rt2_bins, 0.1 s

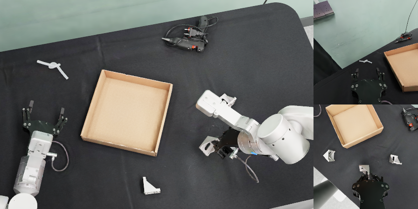R 410 -165 66, 33 28 -90, 65 -76 0, 6. L 578 244 79, 95 -28 -13, -31 -89 -34, 70. Camera 173 42 976, 37 -8 -92, -21 -98 0

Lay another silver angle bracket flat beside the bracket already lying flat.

0 127 137 128 136 119 136 255 128 128 128 128 128 128 0
